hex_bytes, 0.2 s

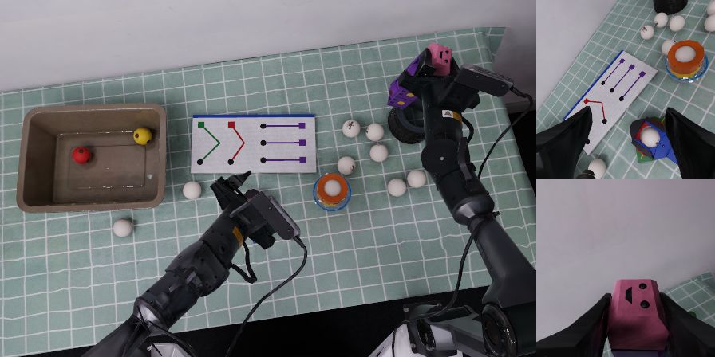R 300 736 387, 13 32 94, 95 23 -21, 39. L -18 802 159, 36 69 63, 63 32 -71, 72. Camera 1002, 0 97 23, 100 0 0

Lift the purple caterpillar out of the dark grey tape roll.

7AD73284A8C675C96FB6E8C17F287580F90C95846A
